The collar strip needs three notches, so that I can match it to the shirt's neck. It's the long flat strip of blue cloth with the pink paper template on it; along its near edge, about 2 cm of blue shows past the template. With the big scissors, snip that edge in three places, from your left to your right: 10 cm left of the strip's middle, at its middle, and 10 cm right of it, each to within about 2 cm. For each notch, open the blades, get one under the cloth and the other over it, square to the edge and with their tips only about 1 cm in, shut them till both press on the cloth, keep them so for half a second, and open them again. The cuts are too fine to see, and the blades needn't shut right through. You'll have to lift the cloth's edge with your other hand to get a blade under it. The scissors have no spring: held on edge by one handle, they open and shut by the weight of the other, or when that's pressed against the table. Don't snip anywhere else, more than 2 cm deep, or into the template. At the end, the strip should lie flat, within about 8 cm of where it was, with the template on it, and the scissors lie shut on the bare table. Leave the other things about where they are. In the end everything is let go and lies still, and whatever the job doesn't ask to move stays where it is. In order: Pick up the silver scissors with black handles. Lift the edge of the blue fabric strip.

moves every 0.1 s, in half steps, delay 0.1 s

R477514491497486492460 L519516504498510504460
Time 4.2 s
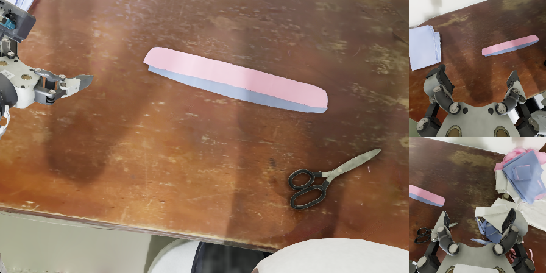C575 R656647317490557581599501512121e659659205 L455639319539557572588500453121e443647211

R453528481492472485460 L537532508495520511460
R445534477490468483460e544460466 L546540511493522511460e467462494
R447534476490468481460e554448465 L548538510495522511460e459450493
R448540474489468477460 L545548505492524513460
R445538475490468481460 L545546505492524513460
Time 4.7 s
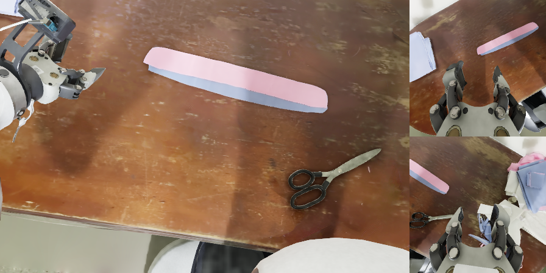C575 R644654313479564574592489536056e665652200 L465646321545563563578506438053e438641211

R445534477490466481474e541452493 L545540509493524511476
R445534477490466481488e548442498 L546538511495524511490e473464525
R448536474489468479500 L544540511495522513500e471460528
R447534476490468481500 L545544505494524513500
R447532478492466481500e527460525 L545542507493524511500
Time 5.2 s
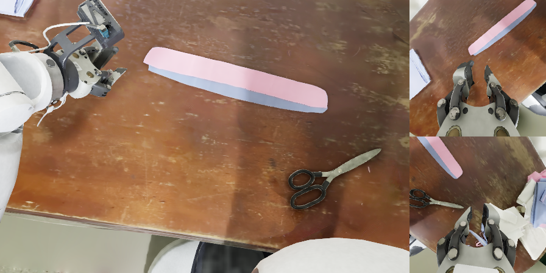C575 R630663307470574560575480563023e673643201 L477656323550571550562510423022e432633218

R447530478492466481500e526460531 L544540511493522511500
R449532476491468479500 L546538511494524513500
R447530478492468481500 L545538509495524513500
R443528481492466483500e498498549 L543538509495524513500
R443526483492466483500e496496553 L545538509495522511500e501480558
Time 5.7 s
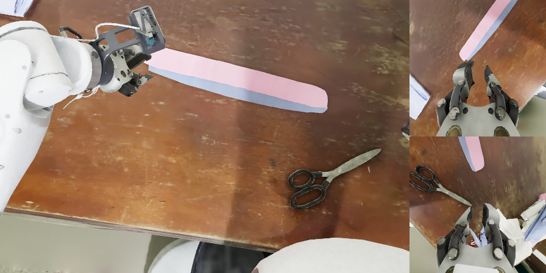C575 R616672300468584543548475584023e676639209 L488667325551579535543511411022e430628230

R449528482492468481500 L544536513495522511500e509494559
R443526483494468483500 L542536511495524513500
R439528481494468485500e481508559 L546534513495524511500
R439528481492468485500e481500563 L550534512495522511500
R447528482492466481500 L548534512495522511500
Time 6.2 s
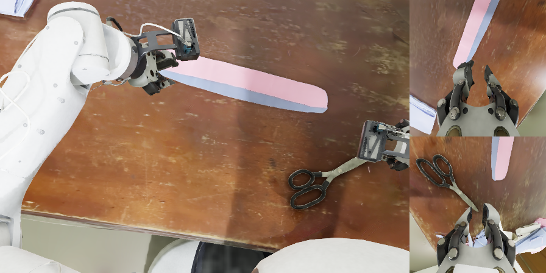C575 R603680294472592527517477596023e672641223 L499677327548585520522510403022e435630245

R442528483492466483500 L550534512495524511500e533506556
R441528481492466483500 L548536512495522511500e531498559
R445528480492466481500e480458583 L546536511495522511500
R447528482492466481500 L546538511495524511500
R446528484494466483500 L544536513495524513500e521436574
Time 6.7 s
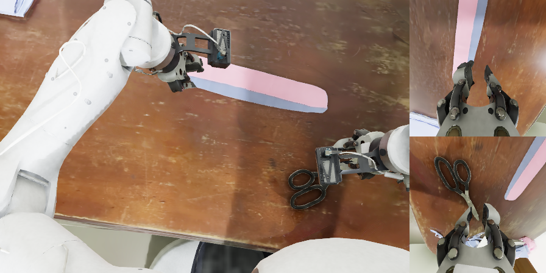C575 R589688289482598512485485598023e666636241 L512686329543590507500507400022e444631259

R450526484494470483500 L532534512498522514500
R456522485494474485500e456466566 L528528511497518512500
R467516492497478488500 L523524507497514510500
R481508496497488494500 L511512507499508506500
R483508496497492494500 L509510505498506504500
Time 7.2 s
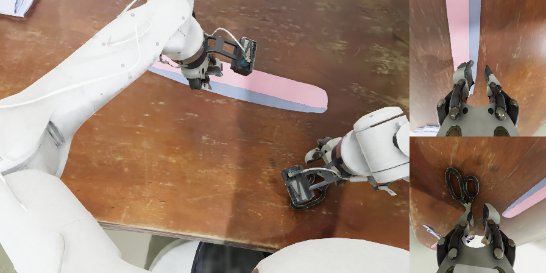C575 R579694285493600503462494592023e656630257 L521694331535594498484503401022e450619274

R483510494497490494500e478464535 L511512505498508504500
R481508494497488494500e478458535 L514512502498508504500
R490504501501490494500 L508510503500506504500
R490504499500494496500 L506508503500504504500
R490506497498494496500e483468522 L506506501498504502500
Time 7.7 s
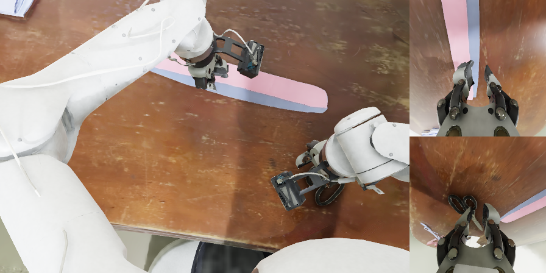C575 R575696283497600501454498589023e652625263 L523696332532595495478502402022e454615278

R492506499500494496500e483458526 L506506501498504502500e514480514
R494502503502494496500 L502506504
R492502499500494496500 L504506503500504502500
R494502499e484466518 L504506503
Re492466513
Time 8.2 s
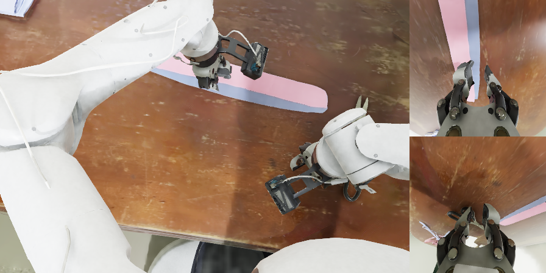C575 R573697283499600500450500587023e648620266 L525698332531595493475501403022e457612281

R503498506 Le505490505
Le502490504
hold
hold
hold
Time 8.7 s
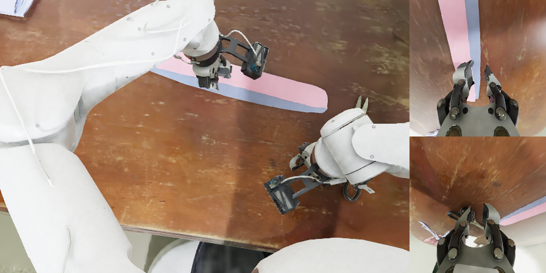C575 R573697283500600500450500586023e647616268 L525698333530595493475501403022e458611282

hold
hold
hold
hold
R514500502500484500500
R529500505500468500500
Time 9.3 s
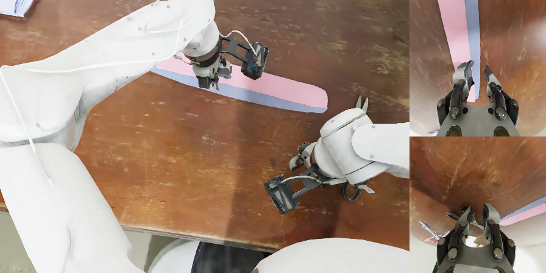C575 R573698282500600499447500585023e648615268 L525698333530595493475501403022e458611282

R539500507500466500500
R539500505500466500500e525464491
R539500505500464500500e525462491
R541498509502464498500
R525498505502482498500
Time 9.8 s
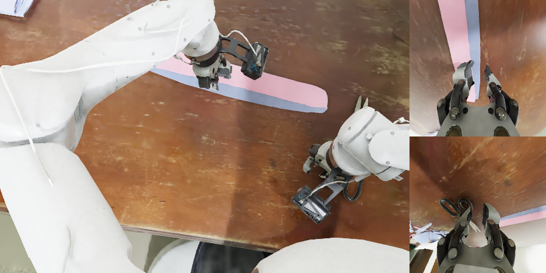C575 R581698284499600499422500563023e653609266 L525698333530595493475501403022e458611282

R527496507502482496500e493434505
R523498503500476500500e491428505
R529496509504478498500
R517498504502488498500
R512500499500490498500e492468501
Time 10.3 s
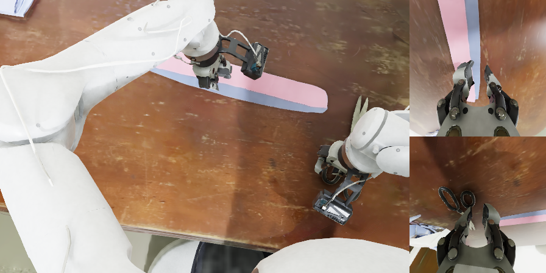C575 R586698285500600499412500548023e653596266 L525698333530595493475501403022e458611282

R512500503502486500500e490464501
R517498506502486498500
R514498502500486498500
R514500500500488500500
R512500501500490500500e486460500
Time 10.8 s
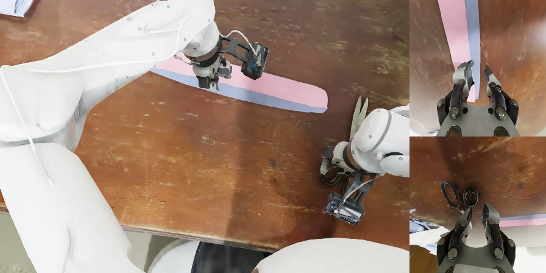C575 R589698285500600499407500537023e652591266 L525698333530595493475501403022e458611282

R508500499e480460504
R509496505
hold
hold
hold
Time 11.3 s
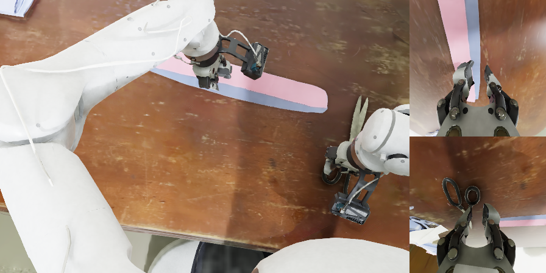C575 R590697286500600499406501535023e650587266 L525698333530595493475501403022e458611282

R498524498 L500518498
R498540500 L498532498
R500538498500502500500e470500516 L498532496
R500530498e464486517 L498528498e511496507
R504524502 L500526500e513492508
R502522502 L492524501
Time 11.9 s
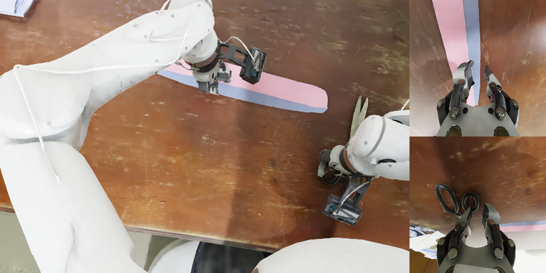C575 R589705285499600500406500535023e645587269 L525704332531595493475501403022e460612282

R500516500e471488510 L496514500
R500514500e467482510 L498512498
R504510503 L500514498e509488509
R502512502 L498514498e511482511
R500508500 L494506499
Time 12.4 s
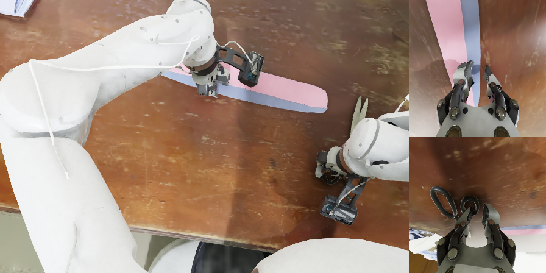C575 R590708286500600500406500535023e640586271 L525708332531595493475501403022e461612284

R500508500e477490507 L496504500
R500510502e473488507 L500508500
R504510503 L500510500
R502510502 L498510498e511486509
R500506498 L498506498e511484509
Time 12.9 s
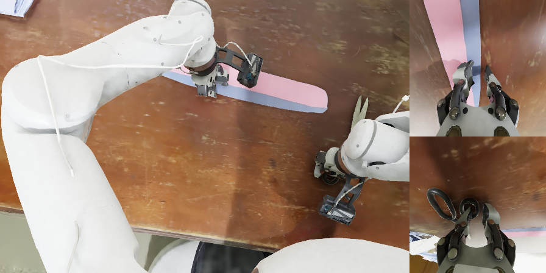C575 R590711286500600500406500535023e637585272 L525710332531595493475501403022e463611284

L494502501
hold
hold
R500502500498500500477 L500500500500498502478
R500502500498500500477 L500500500500498502478
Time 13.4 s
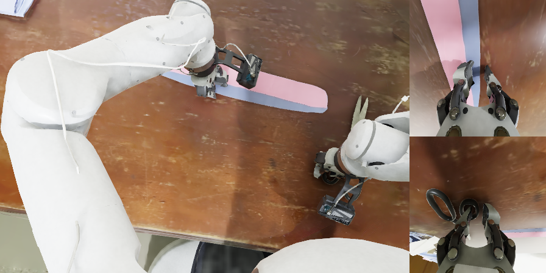C575 R590711285500600499406500535018e637585272 L525710333530595493475501403016e464609285

R500500502500500500489 L502500498500502500491
R500500500500500500491 L502500498500502500493
R500500500500500500491 L500500498498500500493
R500500500500500500491 L500500498498500500493
hold
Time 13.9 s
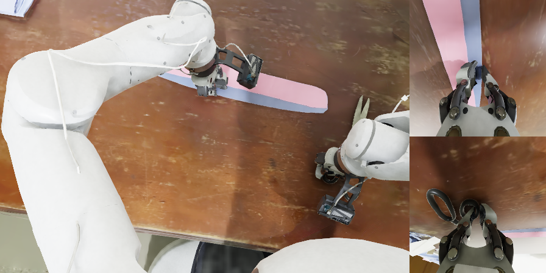C575 R590711286500600499406500535010e637585271 L525710332530595493475500403008e464609285

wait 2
R492478481496502515491
R483456464494502531491
R485444463492502537491
R488444467492502537491
R484444468495506539491 Le509480507
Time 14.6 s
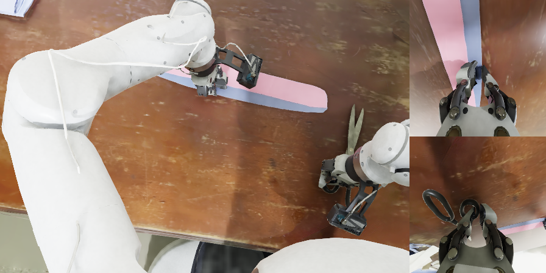C575 R586705279482598495408485535010e646582267 L525710332530595493475500403008e464609285

R480444466497508539491 Le511476509
R478448466499508538491 L494500503
R476450469499506538491e573518437
R472452471501508538491e567526437
R469452478501512538491
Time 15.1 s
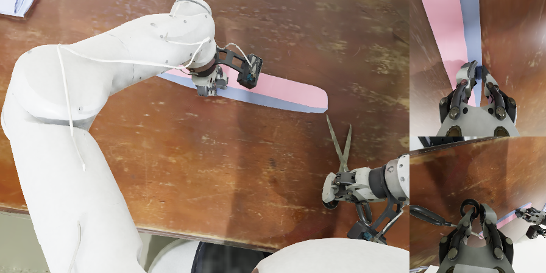C575 R579691269446584493421453539010e666582251 L525710332530595492475500403008e465606286

R467456476501510538491 Le511478507
R463456480505510538491 Le513476508
R461460481505512538491 L498492502
R457464481507512537491 L500486502
R454468487509512537491 L502480502
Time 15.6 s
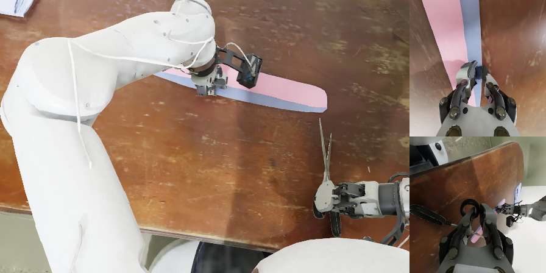C575 R569680265421561503446428543010e676590240 L525710332530595493475500403008e467603287

R450470488508510535491 L502480502
R445474493510510535491 L502482502
R439474495512508535491e491562523 L502482502e509470505
R433482498508506533491e477568539 L502482502e511466505
R428484507506506534491 L500482502
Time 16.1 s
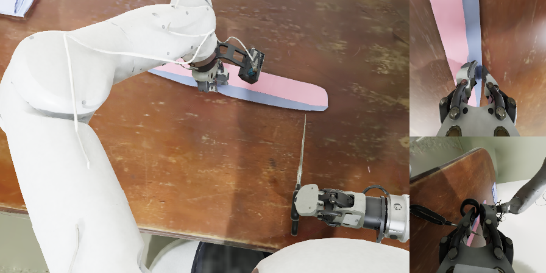C575 R556672264407532516476410537010e676603242 L525705333530595492475500403008e466600287

R448494500505502522491 L500490500
R448506500508500517491 L500492500
R437512512512500519491 L498490500
R431516510512498519491 L500488500e508474503
R433526510514496512491 L500492498e513474505
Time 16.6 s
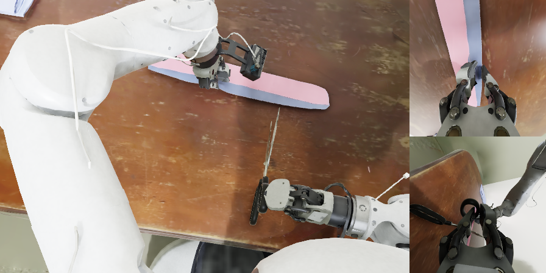C575 R541672267403511521495405530010e666617253 L525702334530595493475500403008e467597288

R437536512513496506491
R441534513513496506491e446558519
R437528512511498505491e447554512
R433524512508502501491
R432520508506502499491 Le513482505
